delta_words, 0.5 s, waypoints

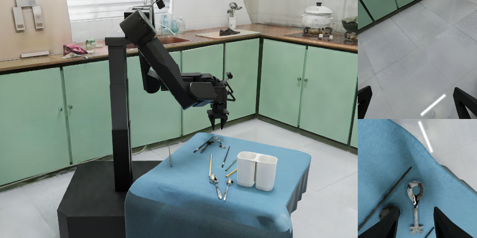R 199 788 2028, 1 100 2, 98 -1 19, 41. L 304 697 2299, 82 56 10, 2 15 -99, 99. Base. Camera 856, 0 34 94, 100 0 0

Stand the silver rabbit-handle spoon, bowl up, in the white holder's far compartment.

R down 58 tipnear 1 ccw 1 tipleft 1 close 1 L right 0 B500500500
